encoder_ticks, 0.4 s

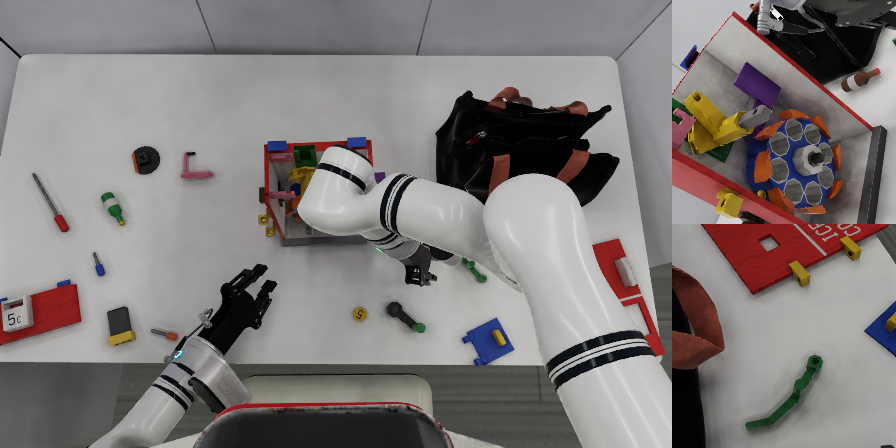R joints 83 114 -157 -45 -99 -91 -11, 283 -162 78, -12 -46 -88, -97 25 0, 27. L joints 28 -100 145 91 154 -18 -111, 260 106 93, 78 -49 -40, -58 -32 -75, 31. Camera 147 -11 866, 25 0 -97, -1 -100 0
2991,3340,258,1541,923,1018,1921,27,2362,913,3693,3079,3802,1839,783,31

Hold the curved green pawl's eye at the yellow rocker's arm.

2993,3363,257,1594,922,1023,1900,28,2362,913,3693,3079,3802,1839,783,31
